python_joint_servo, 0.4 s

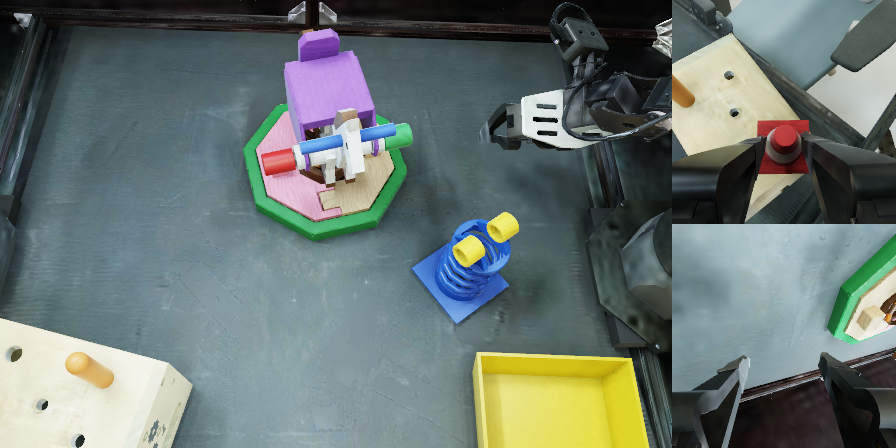R joints -39 -29 67 -6 15 49, 170 -257 87, 40 45 -80, -24 89 38, 59. L joints -44 -52 52 -9 49 8, -178 318 213, -54 -38 -75, -64 77 6, 23. Camera -261 -11 699, 44 -4 -90, 1 -100 5
right.servo_j([-0.685, -0.502, 1.163, -0.111, 0.255, 0.848])
right.gripper.move(0.059)
left.servo_j([-0.763, -0.914, 0.915, -0.154, 0.859, 0.140])
left.gripper.move(0.023)

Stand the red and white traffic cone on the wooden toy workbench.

left.servo_j([-0.761, -0.897, 0.968, -0.162, 0.820, 0.145])
left.gripper.move(0.000)
